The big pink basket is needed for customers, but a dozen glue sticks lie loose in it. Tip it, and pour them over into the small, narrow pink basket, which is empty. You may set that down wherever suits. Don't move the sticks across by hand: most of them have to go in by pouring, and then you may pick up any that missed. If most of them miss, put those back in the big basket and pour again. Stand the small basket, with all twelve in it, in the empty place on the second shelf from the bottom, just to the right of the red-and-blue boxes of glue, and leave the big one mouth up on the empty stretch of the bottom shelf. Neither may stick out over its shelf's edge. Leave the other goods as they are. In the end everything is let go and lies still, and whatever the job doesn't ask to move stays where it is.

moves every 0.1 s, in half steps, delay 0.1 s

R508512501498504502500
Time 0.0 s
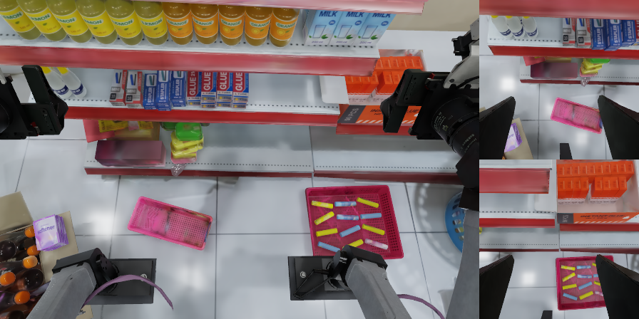C570 R576608323501552586600498501087 L417613318498556583600499503087

R518524500498506504500
R534546502495512508494
R542558503495514510494 L500502500
R540562500495512511500 L500504500
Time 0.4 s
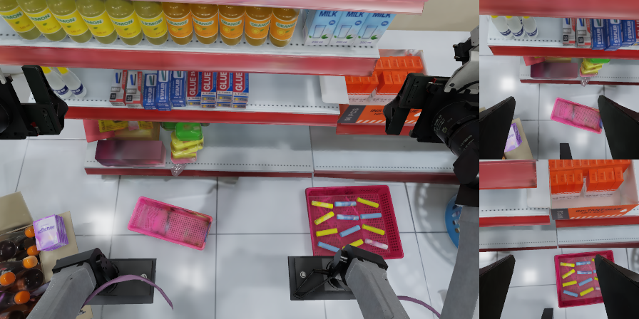C570 R580612323504554584600499497085 L417613318498556583600499503087

R538562500495512511495 L496520502496502500500
R538562500497512512500 L493536505494502499500
R540566500495514513500 L493546507494504497500
R528552501497510512500 L495536508496506500500
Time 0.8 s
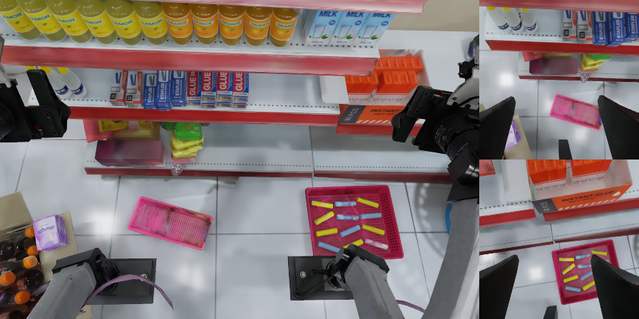C570 R589625323511558581599503485077 L417618318498559581600498504087

R528552501497508512495 L495546510496508500491
R532554499499510512495 L493558511494512499491
R541568496497512514500 L491576511490512497494
R526556497495508513500 L495558510492512497500
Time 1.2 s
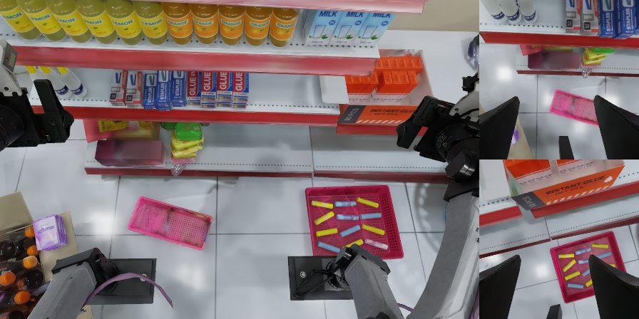C570 R597634322515560578597507477072 L415627319499563578600497504078

R527554495497510514500 L497558508494512497494
R531554495499510512500 L495560510496514498494
R537566492497514514500 L493576507492514497500
R525554495497510512500 L495560506494512497500
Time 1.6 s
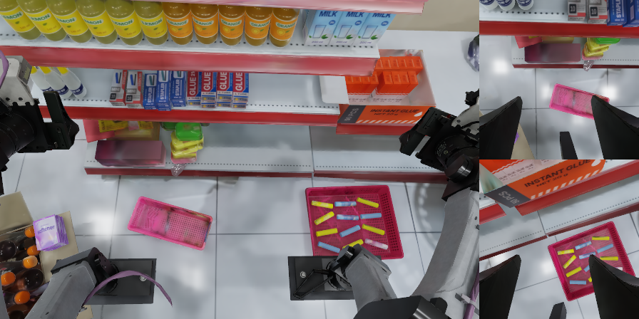C570 R604645321518564575594511468072 L413639320502567574600495501073

R525554493499510512491 L497560506494512497494
R531556491501512512491 L495562508496514498494
R538570486497514514495 L493578505492514497500
R523556488497510514500 L496562502492512497500
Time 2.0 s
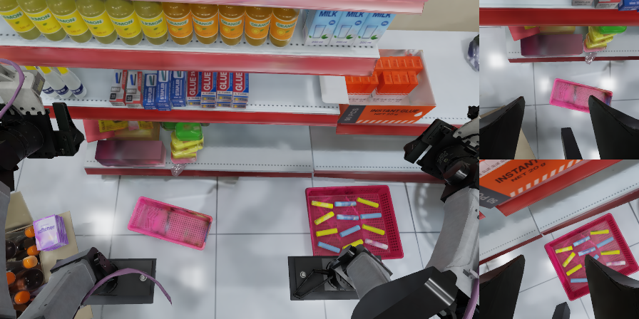C570 R610654319521566572591514460064 L411651320506571570600494498067

R523554488499510512495 L498558500494512497494
R529556489501512510495 L494560503496514498494
R534570482498514514500 L494578499494514495500
R520558484498510514500 L498562500494512495500
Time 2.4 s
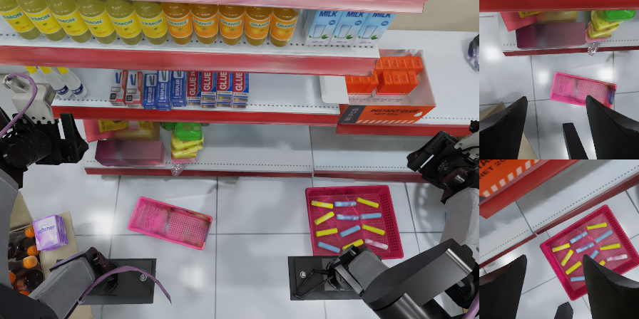C570 R617665316524568569586517453059 L410662320509575566600492496061

R520556484499510512495 L500560498494512495494
R526558485501512510495 L498562502498512498494
R531572477500514514500 L496578496494514495500
R516560480498512514500 L501562492494512495500
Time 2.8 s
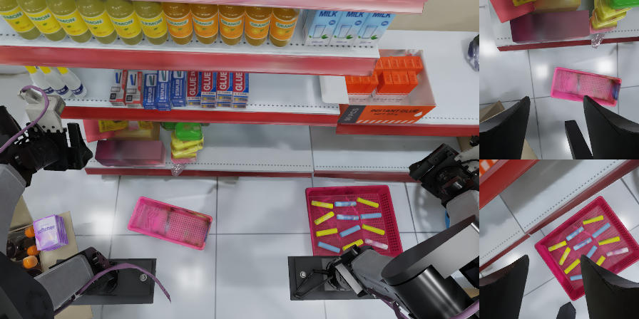C570 R623675313527571565581520445054 L408674319512577562599490493056

R516556482501512512495 L501560494494512495494
R522556482501512510495 L498562498498512498494
R527572473501516512500 L499580492494512495500
R513560477499512512500 L503564490494512495500
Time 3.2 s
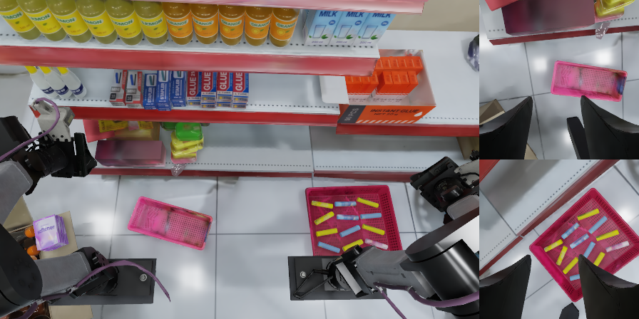C570 R628685309529573562576522438050 L407686318515580558599488491050

R511558475501512512494 L503560490494512495493
R519558476501514510494 L500562496498512496493
R524572468501518512500 L501578490494512495500
R509560475501514512500 L505562487495512493500
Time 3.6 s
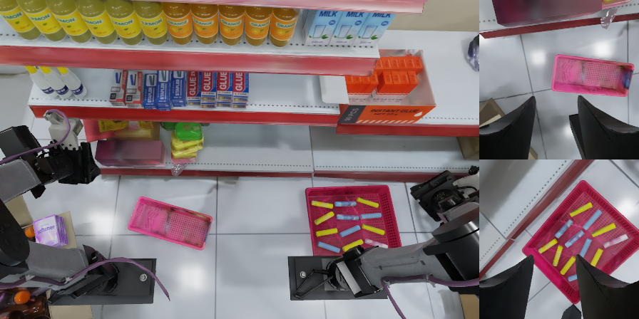C570 R632694304532574559570524433044 L406696317517582554598487488044

R507558473501514510495 L505562489496512496494
R513560471501516508495 L503564494498512496494
R516574464501518510500 L505580489494512495500
R505560468501514510500 L507562487496510496500
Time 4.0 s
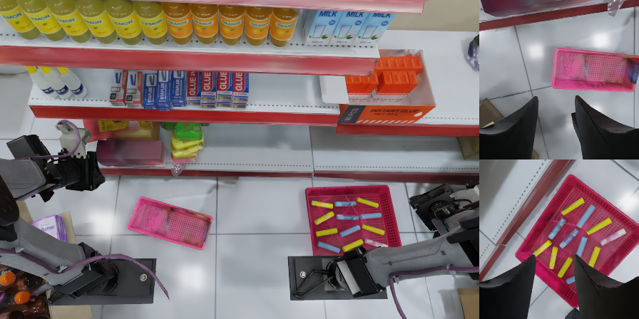C570 R636706299535575556562526426040 L406710314521585548598485485038

R503560468501516510495 L507560489498510496500
R509562469501516506495 L505566490498510496500
R510576461501520508500 L507580487494510495500
R503560468499516510500 L505560492496510496500
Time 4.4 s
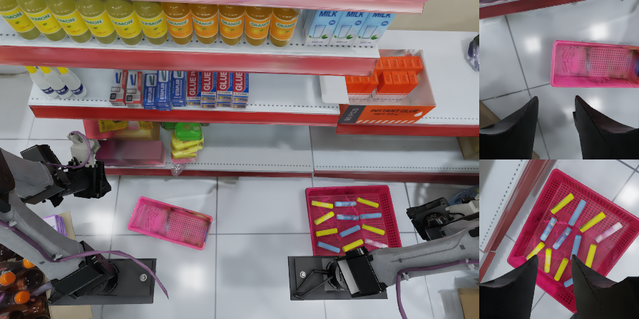C570 R639716293538576552554528421035 L407722310523587543597482483038

R504556466499518508500 L498556502500510498500
R516556467502520502500 L491562513504508502500
R515572457500522504500 L493576509502508502500
R508558467499518506500 L498560502500508500500
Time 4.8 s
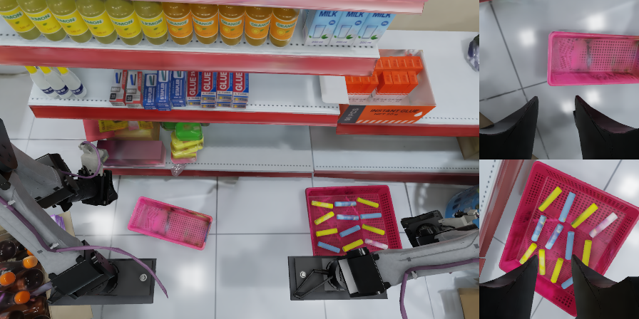C570 R639727286540578548545529415035 L409733307526588539596480481038

R514554467500518502500 L498562502500508500500
R520556466502520496500 L495568508502510502500
R513570455502524498500 L498582504500510504500
R502558464500520504500 L500562500500508502500
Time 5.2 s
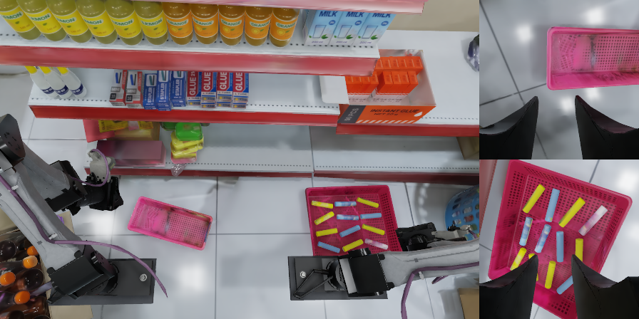C570 R639737280544578544535530411035 L410745305528589536596479479038

R498556466500520502500 L498562500502506504500
R506556462500522496500 L498570504504508504500
R495570453502526500500 L502584496500508504500
R488558460502522504500 L505566492498508502500
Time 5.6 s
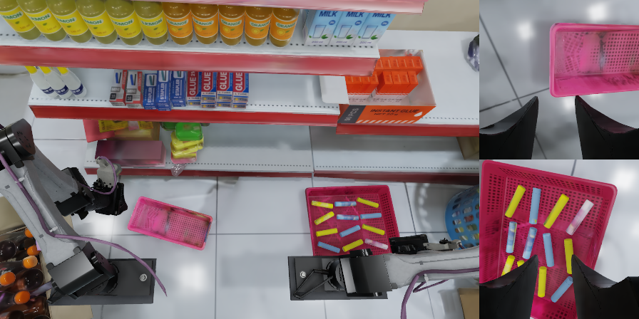C570 R639745274549578539527529408035 L410754304527590535596479479038

R490554465500520502500 L502564496502508502500
R494556463500520496500 L498570504506508503500
R485566456500522498500 L498582498504506502500
R478556463500520502500 L503566492
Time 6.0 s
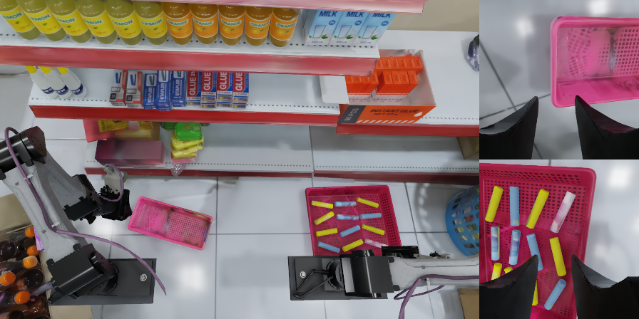C570 R637754267553578534516529406035 L410766302527591533595479478038

R487548474500514500500 L500536500504504500500
R500542484500508498500 L495514510506504503500
R500542486 L492506515508504503500
R497536488 L495506513506504501500
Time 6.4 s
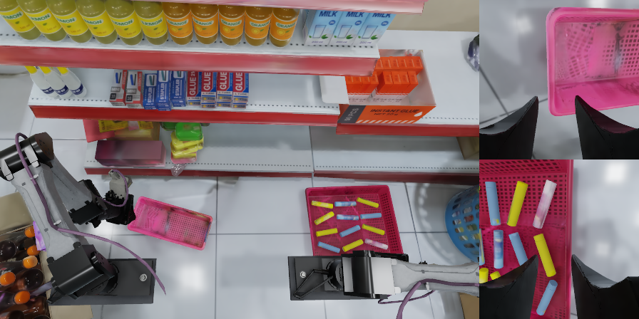C570 R633764262555579528507529405035 L412773299528591531595479477038

R497530490500502498500 L495506511504504500500
R499526494 L495506510504504500500
R498522496 L500504504
R500520496 L504504498
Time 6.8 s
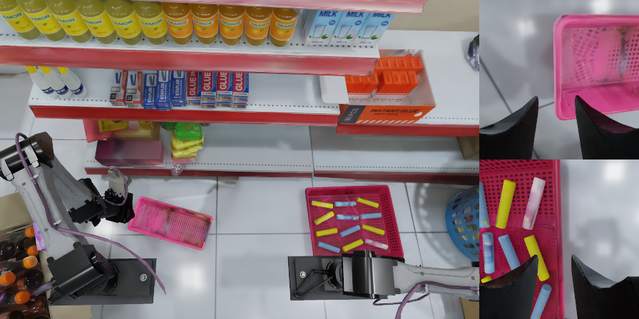C570 R632769260555579527504529404035 L411774301527591532595481475038

R500518496500498496500 L504502498
R500518496
R500514500
R502510502
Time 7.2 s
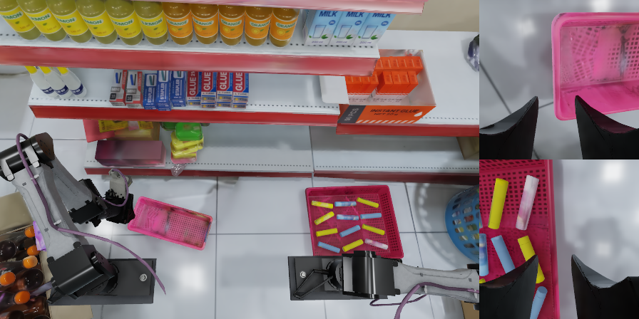C570 R632772259556579526503529404035 L411774300527591532595480475038

R504504502
R504504502
R502504504
R502504504
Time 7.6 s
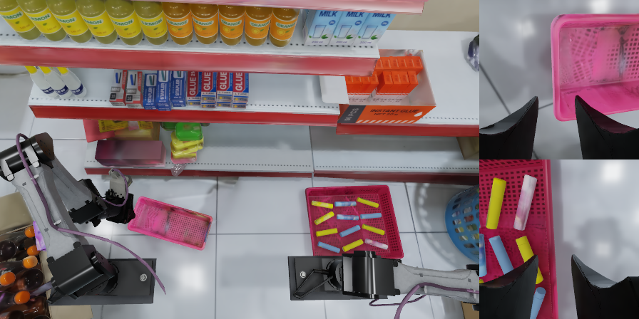C570 R632772259556579526504529404035 L411774301528590533595480474038

R502502504
hold
hold
hold
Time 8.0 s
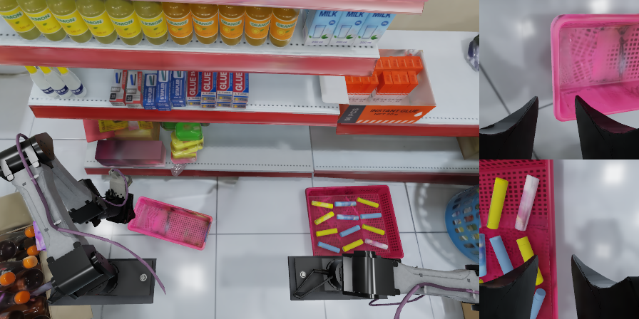C570 R632773259556578527505529405035 L411774301528590533595480474038

hold
hold
R500510504 L502510502
R501518508 L506518505
R500536514500498502500 L511536505500502502500
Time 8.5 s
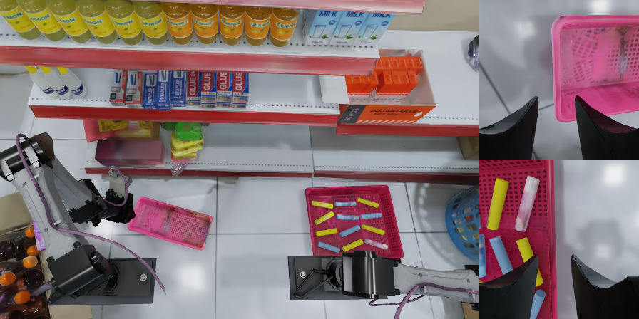C570 R632773259557578527506529405035 L411774301529590533594480474038

R502546520 L509552507
R497548524500498502492 L507554507497500506484
R496546522500500504492 L510542501497500506484
R495542513500502504486 L506538501497498506487
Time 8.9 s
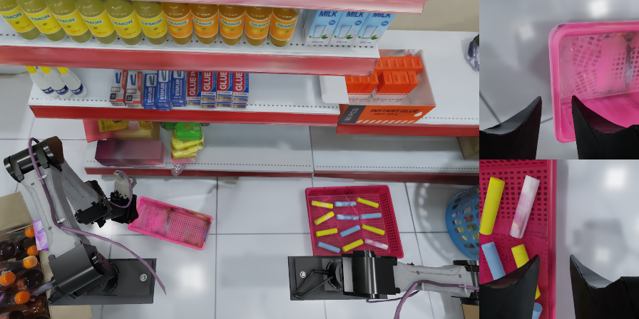C570 R633780262557577529509530405029 L413782302529590533594479473027

R493538511500504504491 L506538501497498506495
R495534510500504504495 L504532498
R495530510500504504500 L502522498
R497518508498504504482 L500512500498498504482
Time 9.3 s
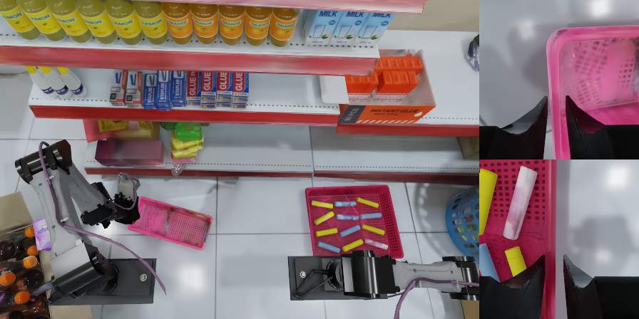C570 R633786264557577530509530405018 L414787301529590533594480473018

R496510504498504504482 L498506502500498504482
R496506502498504504493 L500504502500500504494
R496504504
R496504504
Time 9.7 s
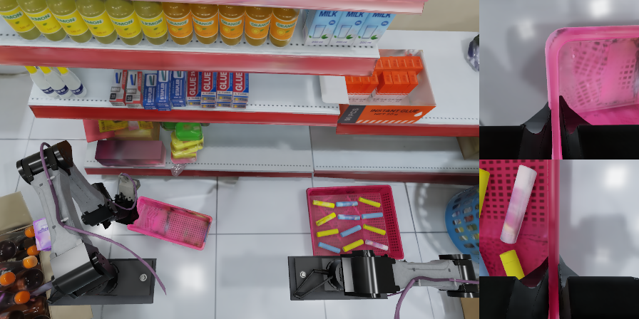C570 R633788264557577529509529405005 L414788301529590533594480473005

R496504504
R496504504 L498504500
R496504504 L498504498
R498498502 L500492496
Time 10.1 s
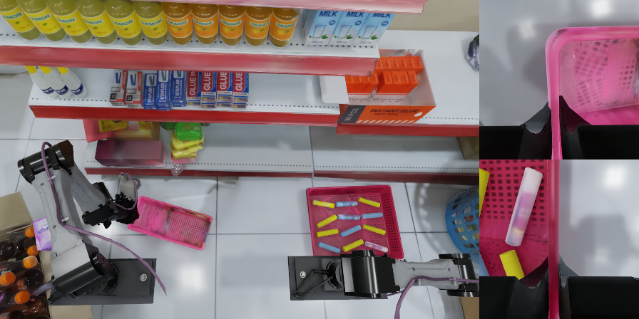C570 R633788264557577528509529405005 L414788302528590533594480473005

R500494500 L503482494
R507474495 L505460489
R519456490 L507438491
R523448488 L502442504
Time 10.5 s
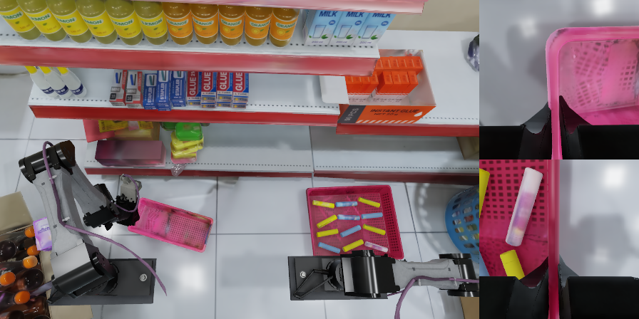C570 R632787264556578527508528404005 L416786298527591531595481474005

R533446494506500499496 L491458529506500501496
R544450499509500493496 L484472536508498501496
R546450503509500491496 L489476527506498501496
R539452508511498493496 L491478525506498499496
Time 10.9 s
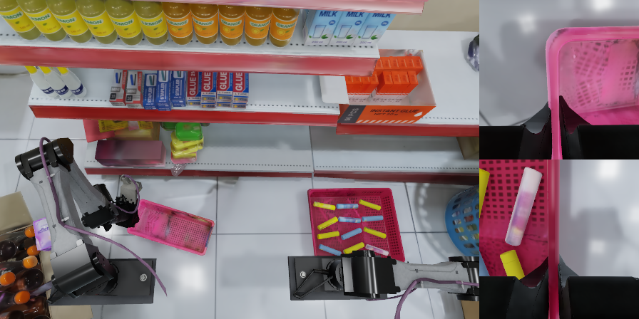C570 R632784261554581525506525403005 L416783297527592530595481474005

R533454508511498495496 L493478525506498499496
R533454508511498493496 L493482523506500499496
R533458510511498493496 L498486514
R531462511511498493496 L504494502
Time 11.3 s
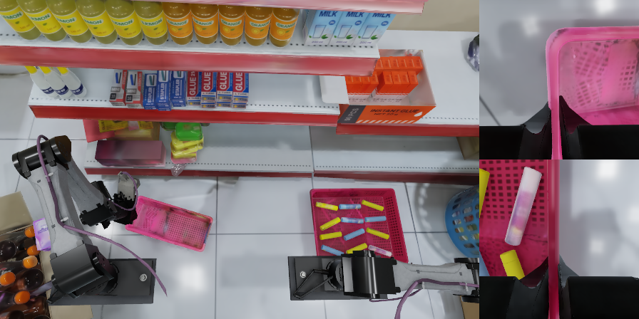C570 R633781260554581524506525403005 L415780301525591532595483474005

R531466511511498493496 L506498497
R531468513511498493496 L506500497
R529468513511498493496 L504500498
R529468513511498493496
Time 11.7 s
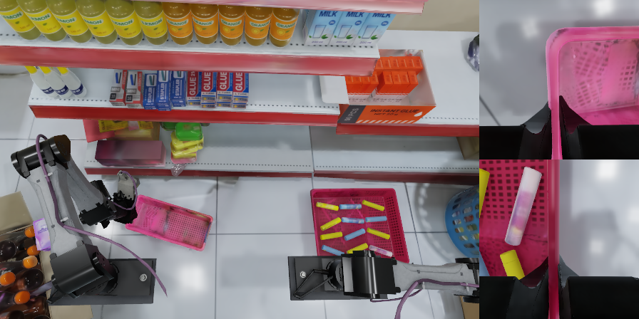C570 R633781260554581524506525403005 L415780301526591533595482473005

R529472511511498493496
R519482510509498495496
R505492507506500499496
R495498506
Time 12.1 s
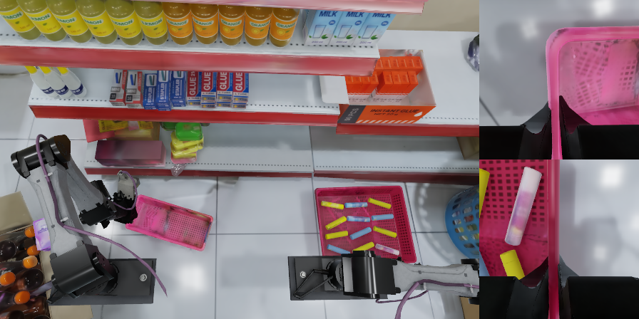C570 R637777261556578527508527404005 L415780301527590533595482473005

R496500504
hold
hold
hold
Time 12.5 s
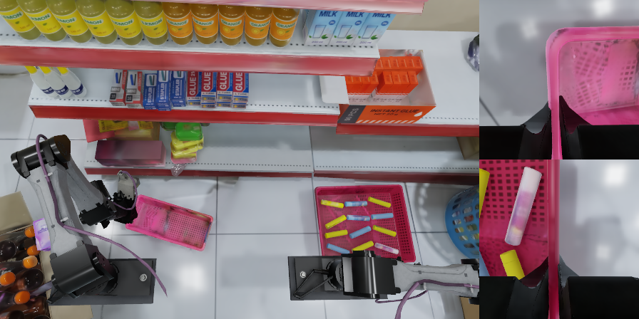C570 R637777262556578528508529405005 L415780301527590533595482473005

hold
L515500496500496500496
L527500493500492500496
R502494496 L556500488498482500496
R504486496 L577504478494474499496
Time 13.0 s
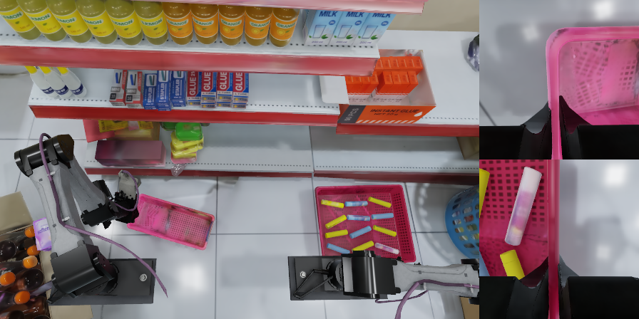C570 R637777262556578528507529405005 L417779303526590536595483473005

R506484497498500502496 L573512462488472497496
R515462494496502504496 L573514456486468497496
R521446490494504503496 L571512457488462499496
R523446490494504501496 L561512460488464499496
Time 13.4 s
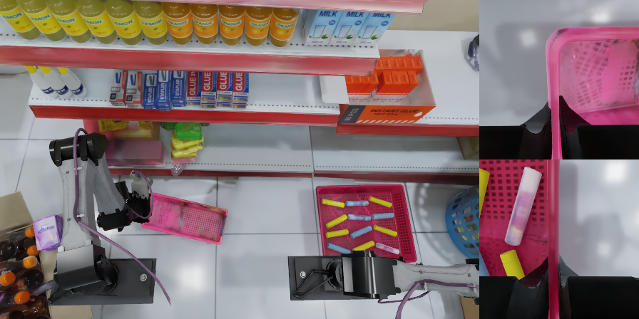C570 R637773261554579528506529405005 L430778303524588540596483480005

R525438491494504503496 L557516456486464498496
R517430492493504507496 L550518461488462503496
R513434495493504507496 L540516468491464505496
R518430504494502503496 L527522471493468505496
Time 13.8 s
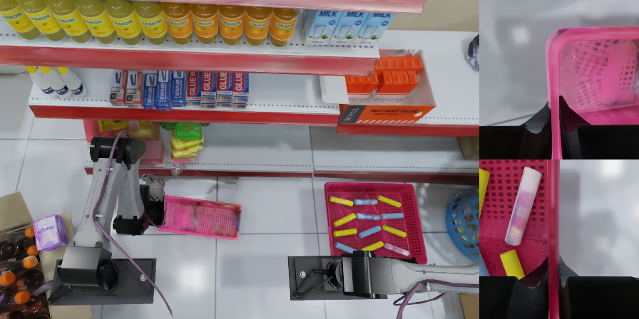C570 R639762260552582525503528404005 L443778300522589540597480489005

R511426513495500506496 L513528475495470506496
R502426518495498508496 L508530481495474506496
R497428530497494508496 L503534490499480506496
R492432539497492508496 L498536498501484506496
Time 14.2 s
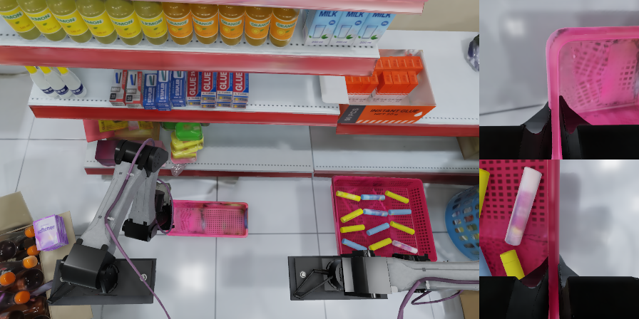C570 R640750262548584524502527404005 L448781296519590538598480499005

R487432549497490510496 L494538495501488506496
R490454537497494506496 L491530493499492506496
R484462538495492506496 L487524489499494506496
R473464543495490508496 L487520487499494508496
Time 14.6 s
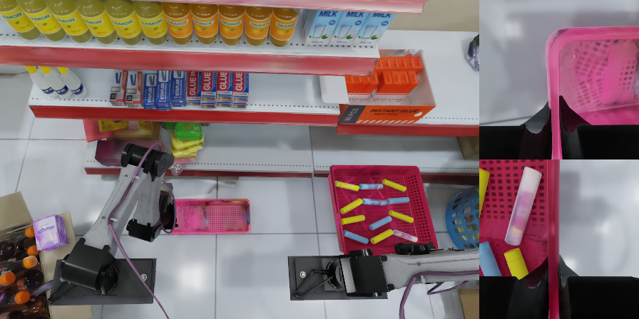C570 R637741269541587527506527404005 L450785298519590540598479502005

R458458556495486510496 L487520487499494508496
R475468544497488506496 L487518489499494508496
R471474541497488506496 L487516491499494506496
R461478542495486506496 L485514488499496506496
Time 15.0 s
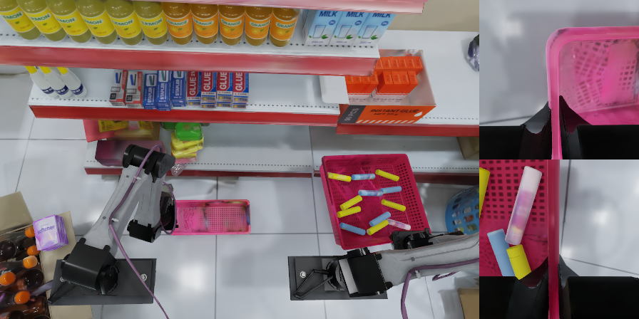C570 R630735277534590529511526404005 L450785297518590540598479503005

R446474554495482508496 L485514486499496508496
R459482542495484506496 L485514486499496508496
R458486536495486506496 L485512488499496508540
R450488535495484506496 L487508491499496506540
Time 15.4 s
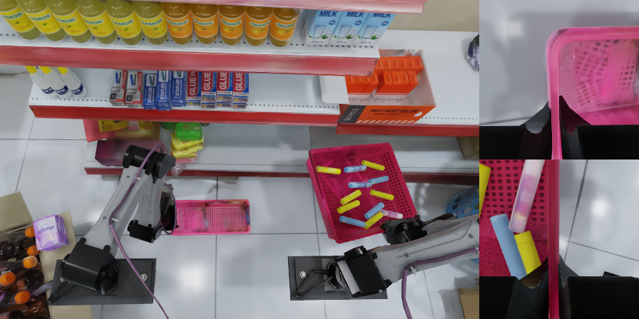C570 R622732285527591530518526405005 L450786297517590540598480503010

R433486543493478507496 L490502497500498504528
R450490533495482506496 L494500499
R451492527496482504496 L496498502502500502505
R445494526496482504496 L496494502502500502505
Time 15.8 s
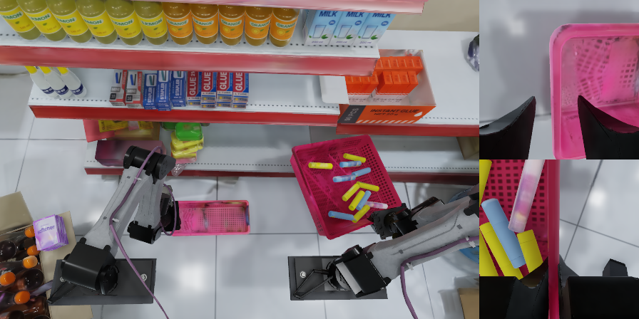C570 R612730291519593531526526407005 L449787296516591539598481504045

R426494532493476505496 L496492500
R443496522495480506496 L496492500
R444500516494480503496 L496482502
R440500514496478504496 L494474503
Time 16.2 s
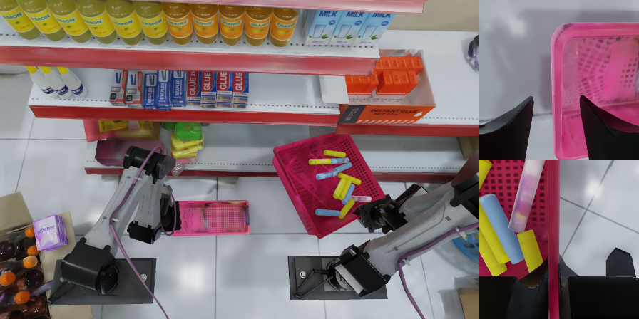C570 R601730296512594531535525410005 L449787296515591539598482504048

R424502518496472504496 L493466509
R444500514496478502496 L497468524
R445502510496478502496 L500458538508502499500
R437506505496476504496 L497448542510502499500
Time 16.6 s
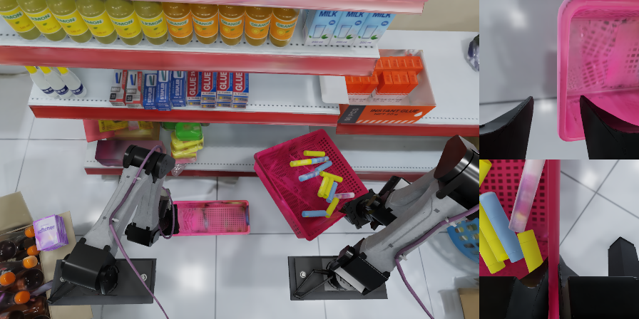C570 R591730298505595530545525414005 L448785292514592536598483505048

R419508501493470505496 L494442540508502499500
R440508497494476503496 L498454536508504499500
R439512491494476503496 L492454535508506499500
R431516484491474505496 L485450531506508499500
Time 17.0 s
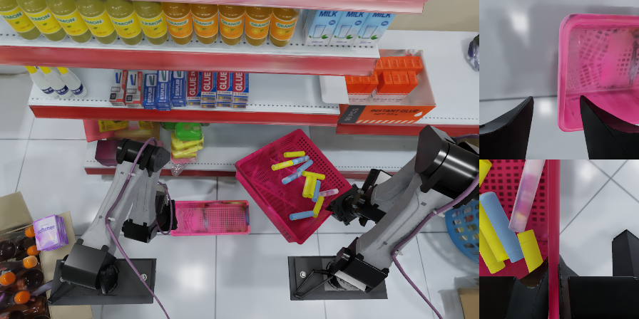C570 R579730300499596529556525421005 L446778295513592538598483507048

R416518477487468507496 L479444530506508499500
R412522462483466508496 L466444537506516497500
R412522460483464506496 L452446535504522496500
R420522461485468506496 L446448534506526497500
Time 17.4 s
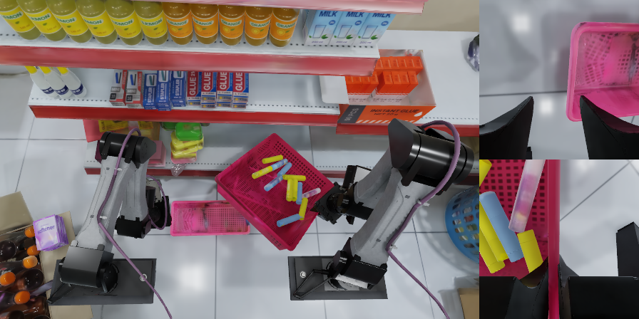C570 R566732299491596525567524430005 L441772297513592537598484507048

R420522457485466506496 L444446538510532497500
R423524453485468506496 L442446538511536495500
R427522454485468506496 L441448540513536495500
R429524454483468506496 L439446546514538498500
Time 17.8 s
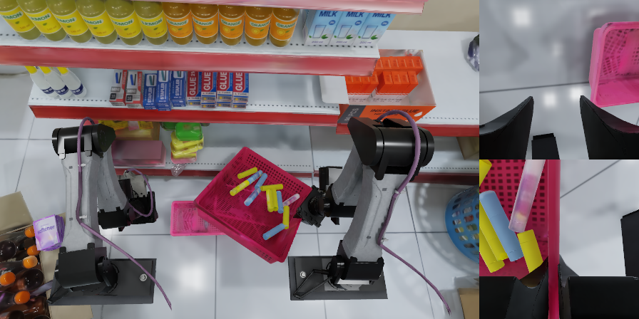C570 R553734294484597517578523442005 L430766299516593533598482502048

R428526456483466506496 L435446545516538498500
R432528460485468504496 L434448549518536498500
R433530454483468504496 L428446555520536500500
R433532448481468504496 L423446560522536500500
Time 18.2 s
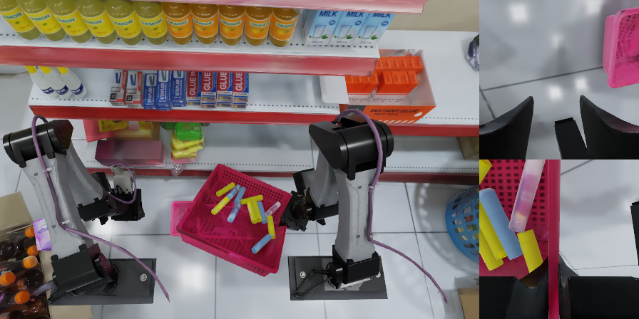C570 R541737288479597508586522455005 L420760299523593528597478492048

R437532449484470502496 L423448564524534501500
R437532447484468502496 L443460558524526503500
R438532445484470502496 L467472549522520504500
R441532447484470502496 L486478533516514502500
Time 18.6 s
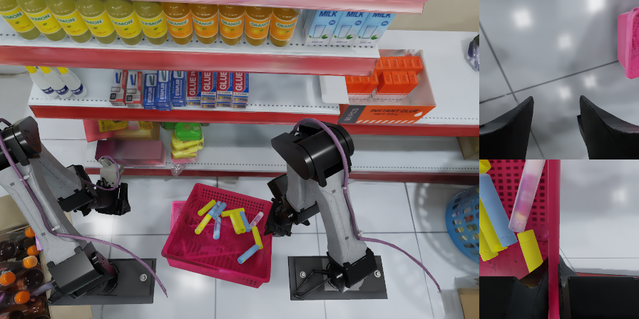C570 R529741282477597498592521468005 L410756303526592529596479481048

R462526460488478501496 L491480527514510500500
R472524465490482499496 L491480527514508500500
R477522467490482499496 L493480527512506499500
R478524465492482499496 L495482524510504499500
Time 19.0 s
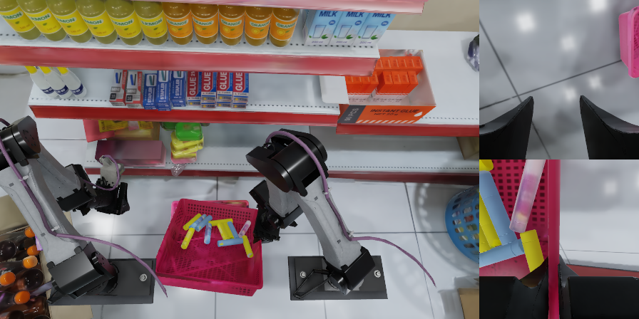C570 R521744277477597490595521476005 L410755304527592530595480477048

R481520468492482499496 L496488516506502499500
R485520472492484499496 L499496506
R486518478494484499496
R488518479496484500496
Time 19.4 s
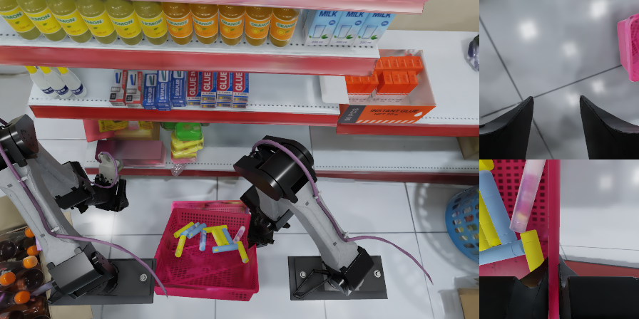C570 R517746273477596486596520480005 L409753307528590533595480474048

R492516477494484499496
R495518475494484497496
R494518477494486497496
R498516482496486500496
